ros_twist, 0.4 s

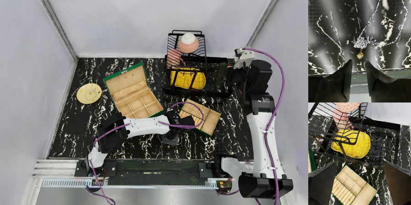R 337 -282 346, 93 20 -31, 20 -98 -3, 84. L 122 -57 37, 16 -1 -99, -15 -99 -1, 24. Camera -164 4 951, 50 2 -86, 1 -100 -1

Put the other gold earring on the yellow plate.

right_twist: {linear: {x: 0.000, y: 0.000, z: 0.000}, angular: {x: 0.00, y: 0.00, z: 0.00}}
right_gripper: {position: 0.084}
left_twist: {linear: {x: 0.001, y: 0.000, z: -0.002}, angular: {x: 0.01, y: 0.00, z: -0.01}}
left_gripper: {position: 0.024}
